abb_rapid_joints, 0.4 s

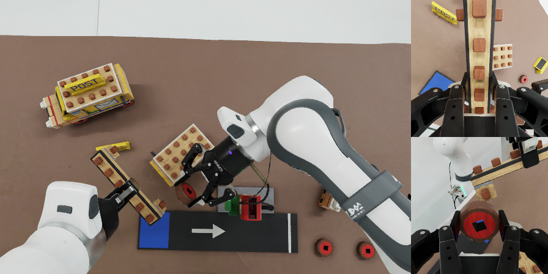R joints -9 19 37 -101 55 95 -105, 417 39 282, -58 72 -38, 81 56 -19, 52. L joints 14 -41 -39 -136 -32 125 -47, 427 162 304, 36 -15 -92, 57 -74 35, 32. Camera 450 10 878, 15 -2 -99, 0 -100 2
T_ROB_R: MoveAbsJ [-9.1,19.0,36.8,-100.9,54.8,94.7,-104.8], vmax, fine, tool0;
T_ROB_R: g_MoveTo 52.0;
T_ROB_L: MoveAbsJ [13.6,-40.7,-39.4,-136.0,-31.7,124.6,-46.6], vmax, fine, tool0;
T_ROB_L: g_MoveTo 32.2;

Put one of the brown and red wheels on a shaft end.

T_ROB_R: MoveAbsJ [-7.8,19.5,37.6,-101.3,57.7,98.1,-103.5], vmax, fine, tool0;
T_ROB_R: g_MoveTo 12.5;
T_ROB_L: MoveAbsJ [13.6,-40.7,-39.4,-136.1,-31.7,124.7,-46.3], vmax, fine, tool0;
T_ROB_L: g_MoveTo 0.4;
